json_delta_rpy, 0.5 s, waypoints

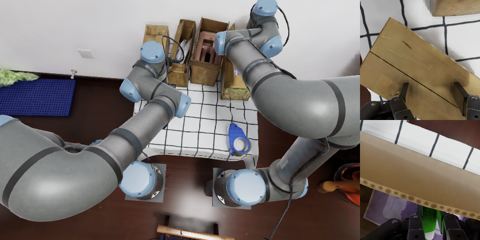R 581 -211 108, 0 0 -100, -94 -34 0, 20. L 379 152 101, 1 0 -100, -11 -99 0, 58. Camera -32 36 966, 32 2 -95, 7 -100 0

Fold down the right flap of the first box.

{"right": {"position": {"x": 0.2, "y": 1.8, "z": -25.5}, "rotation": {"roll": 0.0, "pitch": 0.0, "yaw": -2.5}, "grip": 0.46}, "left": {"position": {"x": -0.4, "y": 0.0, "z": -3.5}}}
